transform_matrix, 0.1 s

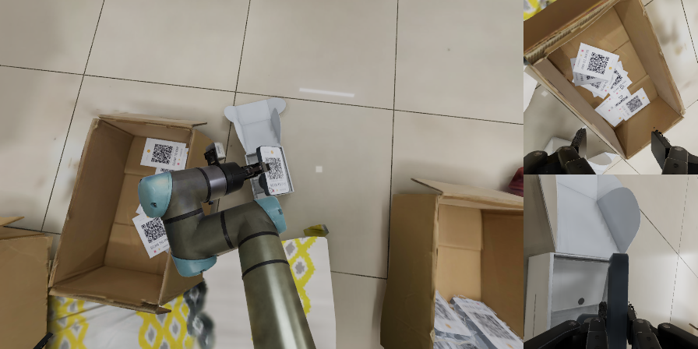R 646 -52 136, 30 -63 -72, 16 -71 69, 21. L 373 276 420, 46 1 -89, 60 73 32, 69. Camera 548 -55 711, 14 1 -99, 2 -100 -1
right matrix: 0.939 0.160 0.303 0.646 0.323 -0.710 -0.626 -0.052 0.116 0.686 -0.719 0.136; gripper: 0.021
left matrix: -0.650 0.604 0.461 0.373 0.684 0.730 0.008 0.276 -0.332 0.321 -0.887 0.420; gripper: 0.069

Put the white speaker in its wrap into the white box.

right matrix: 0.940 0.161 0.301 0.646 0.322 -0.711 -0.625 -0.052 0.114 0.684 -0.720 0.126; gripper: 0.000
left matrix: -0.521 0.718 0.461 0.374 0.811 0.584 0.007 0.276 -0.265 0.378 -0.887 0.420; gripper: 0.067
